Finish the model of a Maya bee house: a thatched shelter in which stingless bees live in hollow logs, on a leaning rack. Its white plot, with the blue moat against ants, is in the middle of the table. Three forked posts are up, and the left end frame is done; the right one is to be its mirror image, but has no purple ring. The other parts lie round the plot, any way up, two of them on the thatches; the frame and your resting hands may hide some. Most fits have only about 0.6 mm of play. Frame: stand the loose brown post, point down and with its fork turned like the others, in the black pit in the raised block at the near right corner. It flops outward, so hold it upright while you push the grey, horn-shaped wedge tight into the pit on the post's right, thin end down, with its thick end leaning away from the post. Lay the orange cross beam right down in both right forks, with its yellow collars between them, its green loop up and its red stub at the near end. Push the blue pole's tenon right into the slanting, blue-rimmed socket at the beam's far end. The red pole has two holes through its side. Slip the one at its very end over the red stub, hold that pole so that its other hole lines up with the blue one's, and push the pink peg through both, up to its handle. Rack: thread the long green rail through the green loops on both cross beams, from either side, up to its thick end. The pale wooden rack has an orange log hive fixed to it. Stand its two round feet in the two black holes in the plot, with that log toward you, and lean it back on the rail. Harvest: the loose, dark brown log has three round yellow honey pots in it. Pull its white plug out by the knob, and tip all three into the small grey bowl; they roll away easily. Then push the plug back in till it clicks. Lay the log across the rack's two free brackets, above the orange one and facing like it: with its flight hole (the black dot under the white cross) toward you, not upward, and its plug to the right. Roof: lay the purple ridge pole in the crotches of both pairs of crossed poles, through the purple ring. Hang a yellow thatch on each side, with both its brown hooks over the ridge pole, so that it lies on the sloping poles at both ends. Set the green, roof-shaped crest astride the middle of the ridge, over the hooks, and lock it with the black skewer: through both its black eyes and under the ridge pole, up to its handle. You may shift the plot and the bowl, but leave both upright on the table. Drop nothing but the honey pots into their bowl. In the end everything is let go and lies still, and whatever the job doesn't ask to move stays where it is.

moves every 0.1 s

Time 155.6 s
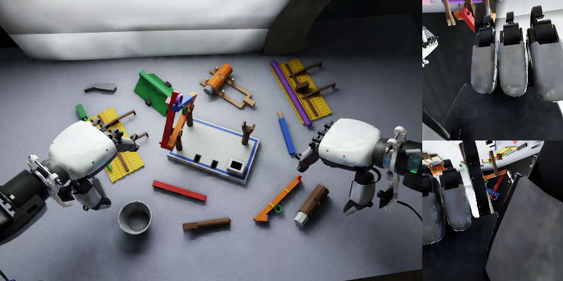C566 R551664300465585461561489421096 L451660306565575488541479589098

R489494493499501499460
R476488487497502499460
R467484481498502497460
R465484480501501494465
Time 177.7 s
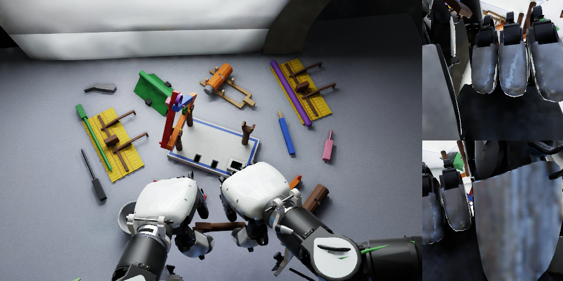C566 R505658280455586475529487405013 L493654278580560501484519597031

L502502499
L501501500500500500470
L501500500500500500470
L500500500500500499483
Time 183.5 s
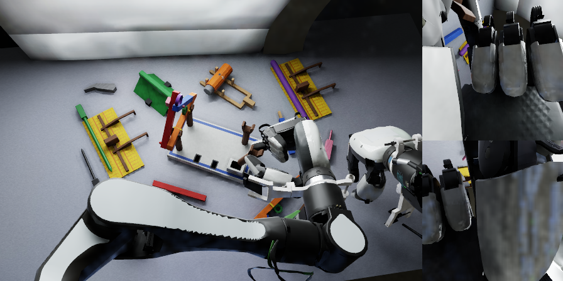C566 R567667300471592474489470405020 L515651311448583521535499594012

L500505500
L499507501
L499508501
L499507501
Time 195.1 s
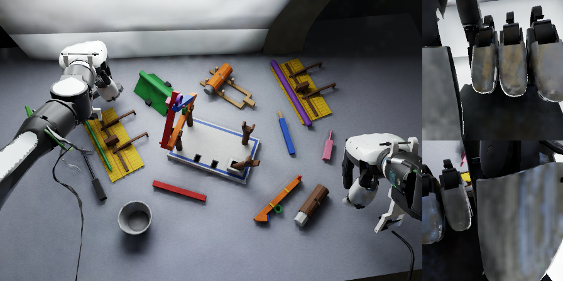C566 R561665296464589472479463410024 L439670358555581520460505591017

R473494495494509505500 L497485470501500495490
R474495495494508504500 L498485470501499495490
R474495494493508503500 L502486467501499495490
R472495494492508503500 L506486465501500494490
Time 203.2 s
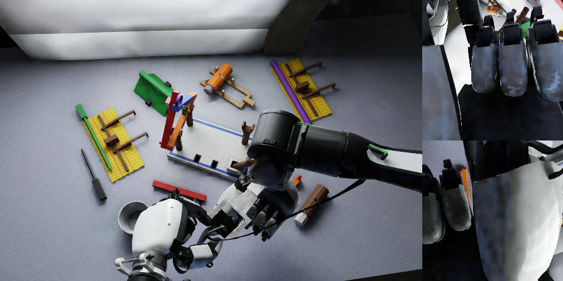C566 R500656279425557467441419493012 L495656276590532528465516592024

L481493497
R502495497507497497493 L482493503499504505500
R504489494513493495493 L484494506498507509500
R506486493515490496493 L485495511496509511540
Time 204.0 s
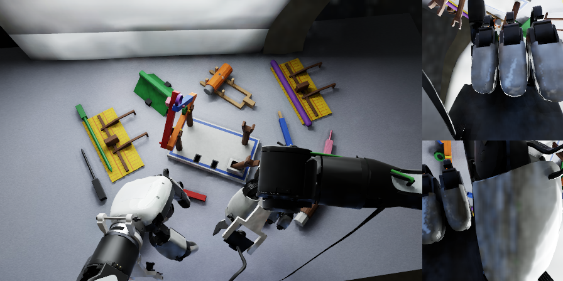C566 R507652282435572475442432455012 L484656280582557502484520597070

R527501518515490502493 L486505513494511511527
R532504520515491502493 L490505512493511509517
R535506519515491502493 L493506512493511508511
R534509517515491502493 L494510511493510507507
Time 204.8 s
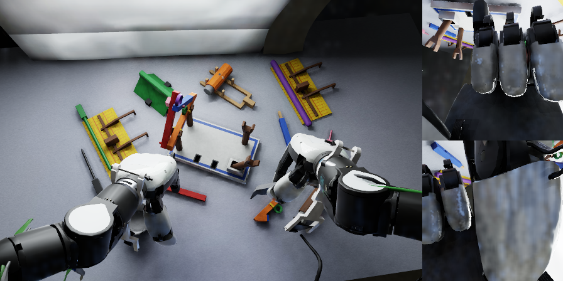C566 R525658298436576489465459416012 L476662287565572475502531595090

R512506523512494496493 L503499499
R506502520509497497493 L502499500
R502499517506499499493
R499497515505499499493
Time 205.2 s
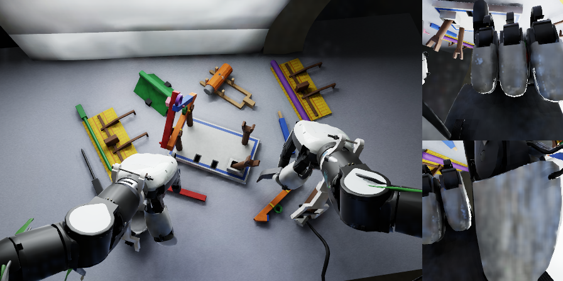C566 R528658305439579496467471410012 L477662287565572475502531595090

R499496514505500499493
R499497512505500499493
R498497510504500499493
R497501506
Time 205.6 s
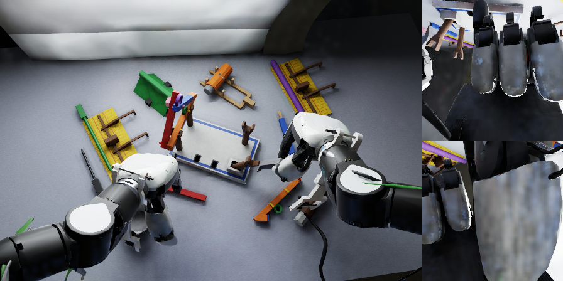C566 R528657309441580501467476409012 L477662287565572475502531595090

R496504503
R495507502
R495507502
R496506501
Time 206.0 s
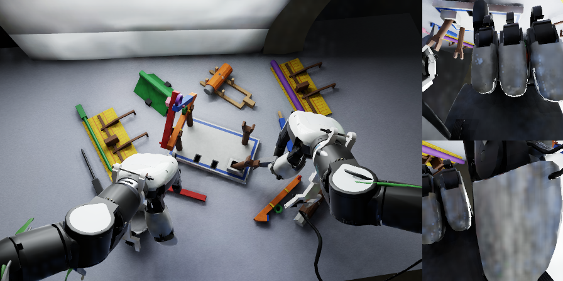C566 R526659311440580501467477408012 L477662287565572475502531595090

R498503500
hold
hold
hold
R498499501497498499493
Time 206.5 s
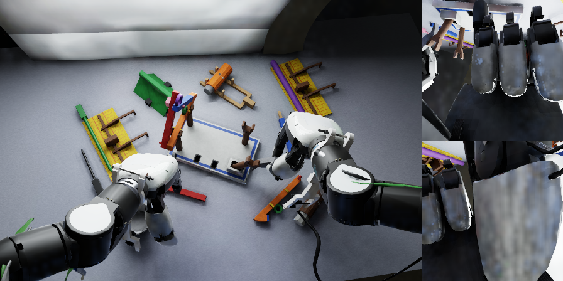C566 R526660310441581500468476408012 L477662287565572475502531595090

R495498502495496499493
R493497504495497500493
R493496504495497500493
R495498503495497500493
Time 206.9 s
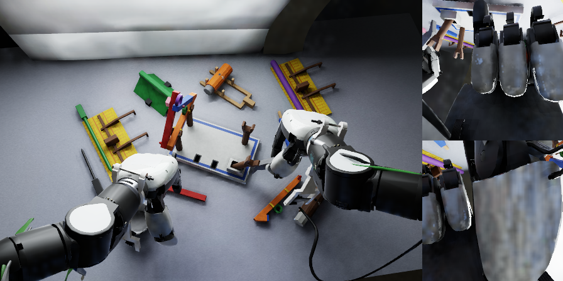C566 R525660310443582490471470409012 L477662287565572475502531595090

R495497504495497500493
R492498505497498500493
R489498507
R488499505
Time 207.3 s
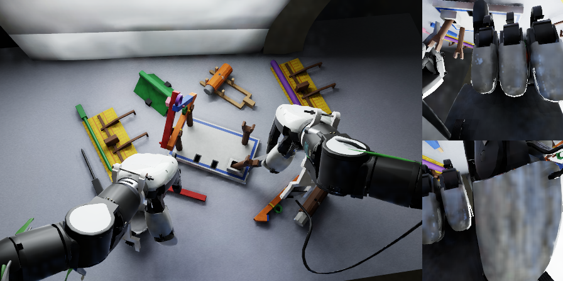C566 R522659312444582486473467410012 L477662287565572475502531595090

R489500503
R490500502
R491500502
R491500502
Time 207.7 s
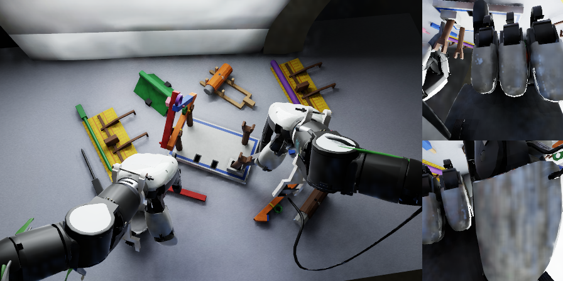C566 R519660313444582486473467410012 L477662287565572475502531595090

R491500503
R494500502
R496500500
hold
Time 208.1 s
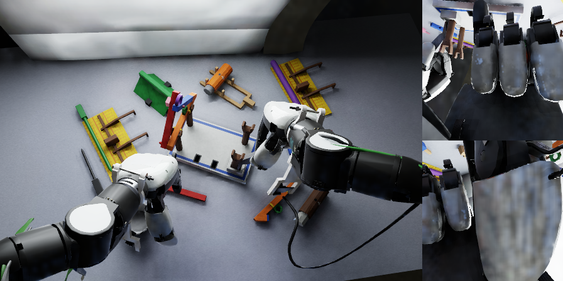C566 R517660314444582486474467410012 L477662287565572475502531595090

hold
hold
hold
R502502500499500502493
R504504501499501503493
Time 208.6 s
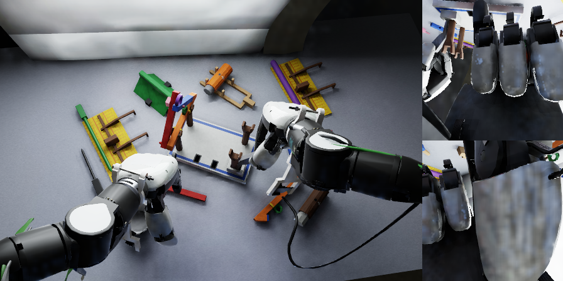C566 R517660314443581486474466410012 L477662287565572475502531595090

R503505502
R501504503500499501493
R500504502501499499493
R500504501
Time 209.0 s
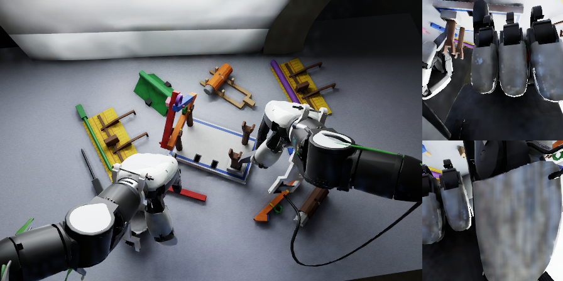C566 R518661315442580486474466410012 L477662287565572475502531595090

R499503497503500498493
R499502496506499498493
R499502495507499497493
R499503495506500497493
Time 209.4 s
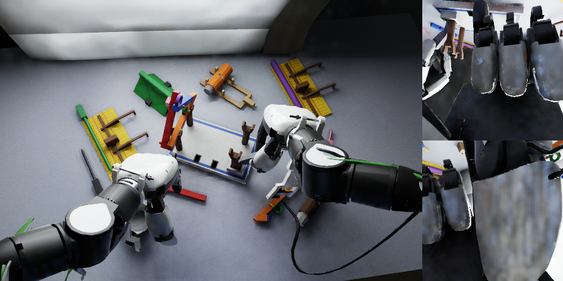C566 R517661314444582492473473407012 L477662287565572475502531595090

R498502495506500497493
R498502495506499497493
R499503495507499499493
R501504495507500500493
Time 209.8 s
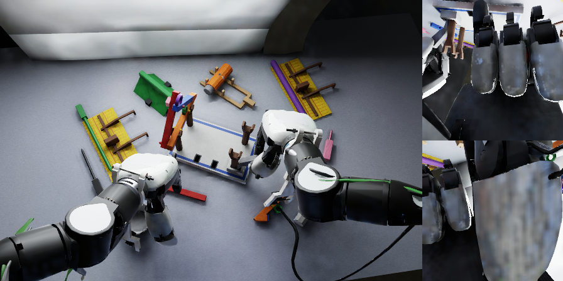C566 R517662312445584500473482405012 L477662287565572475502531595090

R501505494507500501493
R500506492506499501493
R501505494503499500493
R501503496
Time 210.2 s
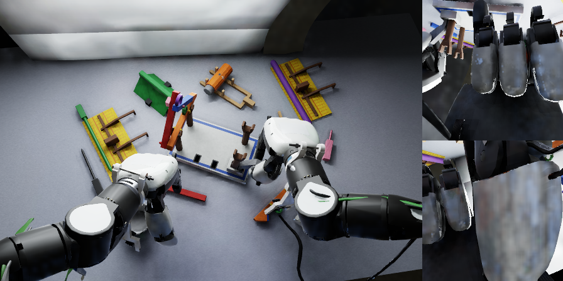C566 R518664311444583506473489404012 L477662287565572475502531595090

R500501498
hold
hold
R500504500
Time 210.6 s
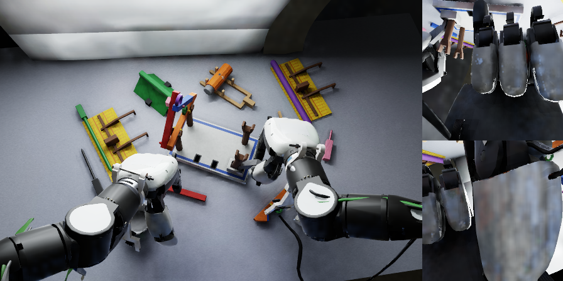C566 R517664311444583506473489404012 L477662287565572475502531595090

R500507501
R500507500
R500507499
R500508499
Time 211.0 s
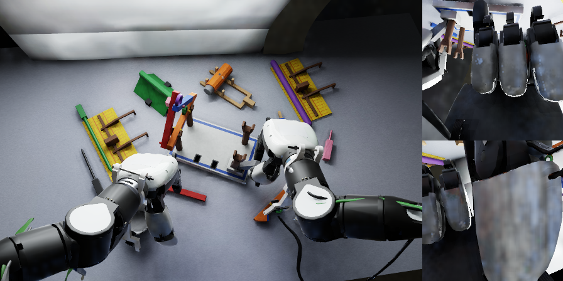C566 R517666311444583506473489404012 L477662287565572475502531595090

R500507499
R500508499
R500509499
R501510499
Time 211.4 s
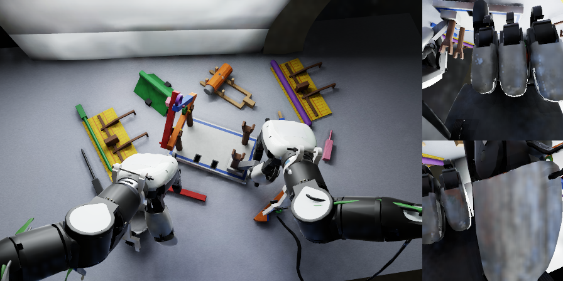C566 R517666312444582508473491404012 L477662287565572475502531595090

R501509498
R501508497
R501508497
R501508497
R501508497
R501508497
R501508497
R501508497
R501508497
R501508497
R501508497
R501508497
R501508497
R501508497498500499518
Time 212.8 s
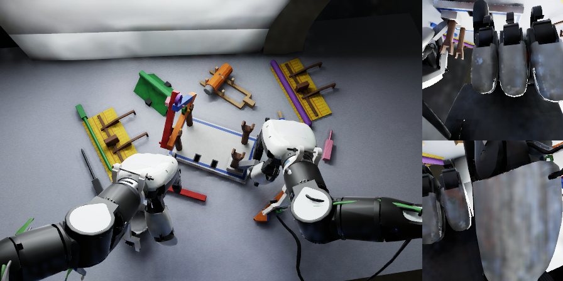C566 R517666312444582508473491404012 L477662287565572475502531595090

R501508497498500499518
R500508497498500500513
R500505497498500500507
R500501499500500500506
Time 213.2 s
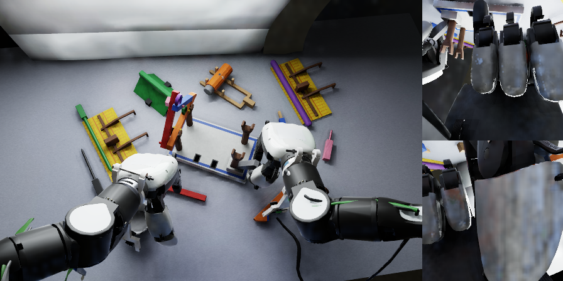C566 R517669311444583506473489404018 L477662287565572475502531595090

R500500500500500500505
hold
R504491499
R509483497
R512480495501499499500
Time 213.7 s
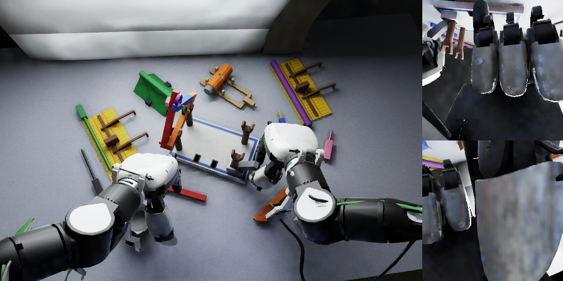C566 R519667310445583505474489404019 L477662287565572475502531595090

R512479495
R510480494502495495500
R508481493504492490500
R502483492505490488508
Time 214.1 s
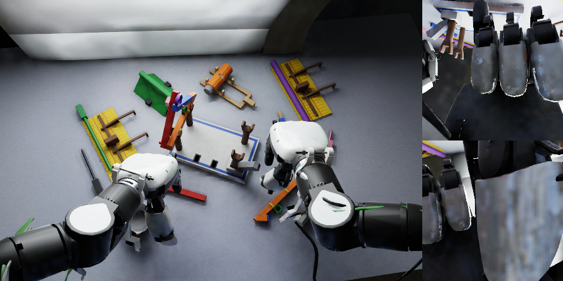C566 R523660307454589503482494402020 L477662287565572475502531595090

R497486490505488488508
R496490490505487488507
R497493489505487487505
R499498488505487486500
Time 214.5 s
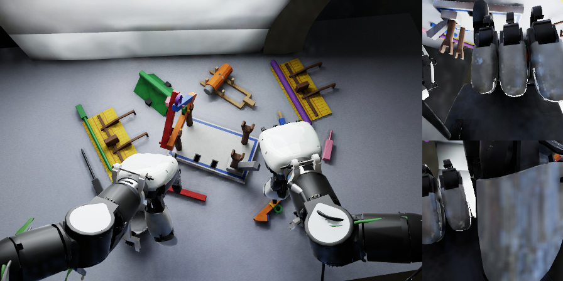C566 R523657303472596503500503400023 L477662287565572475502531595090

R499500488505487486500
R499501488504487486500
R499502488504488486500
R498502490505488487500
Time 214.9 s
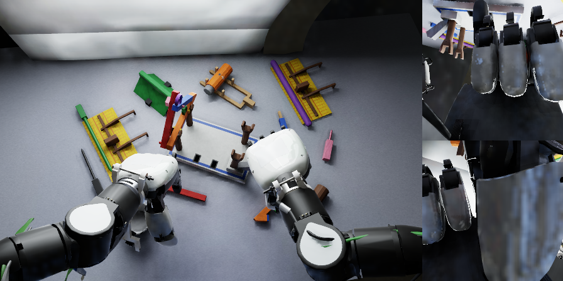C566 R523657300492599507519508402023 L477662287565572475502531595090

R498502490504487487500
R498504489504487486500
R497504490504487486500
R497505489504487487500
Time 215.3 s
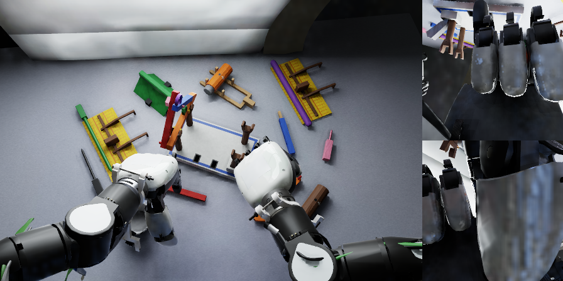C566 R524658296511598514538509408023 L477662287565572475502531595090

R496506490504487487500
R497508491504488486500
R497511491504488486500
R496514490504487487500
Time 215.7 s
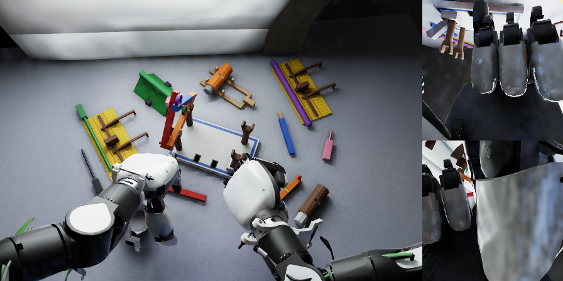C566 R523661293526593524556506417023 L477662287565572475502531595090

R497517489504487486500
R498520490502490489500
R498520492501493493500
R499516495501495494500
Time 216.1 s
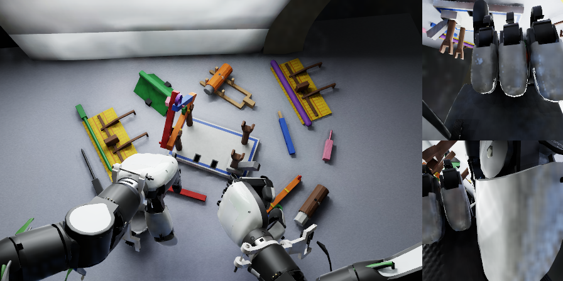C566 R522667290535588532567500425023 L477662287565572475502531595090

R500512497501497496500
R500509499
R501508501
R502507502
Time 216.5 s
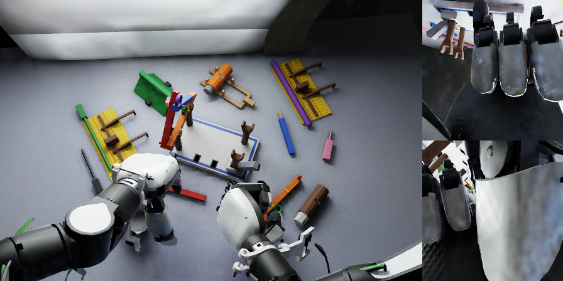C566 R522671290537587533568499427023 L477662287565572475502531595090

R503508502
R502508502
R502505501
R501502501
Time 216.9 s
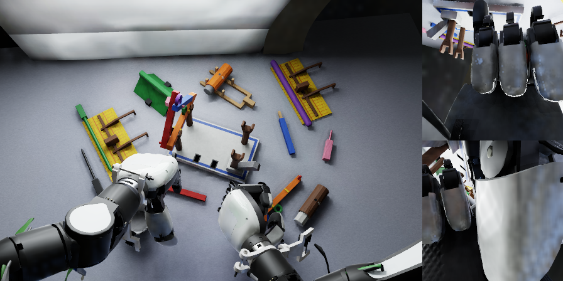C566 R523673290537587533568499427023 L477662287565572475502531595090

hold
hold
hold
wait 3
R502505502
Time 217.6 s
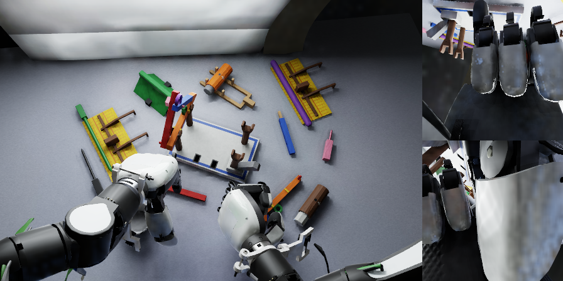C566 R523673290537587534568500427023 L477662287565572475502531595090

R503511503
R504515503
R504516503
R502512502
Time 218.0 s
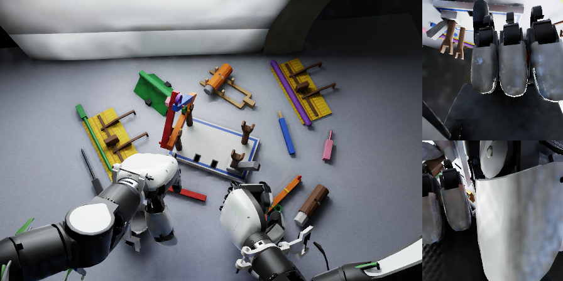C566 R524678292537587534568500427023 L477662287565572475502531595090

R502509501
R501506499500500499475
R501505498500500499475
R501505497500500500487
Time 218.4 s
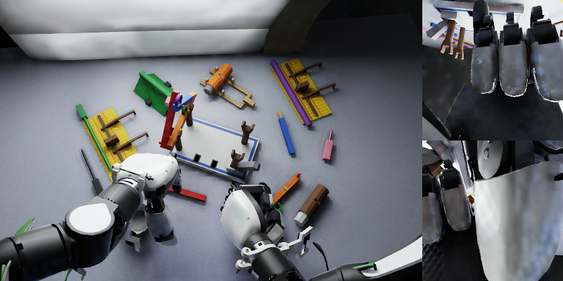C566 R524679292537586535568500427018 L477662287565572475502531595090

R501506496500500500487
R501507495499500500487
R501508494
R502508494
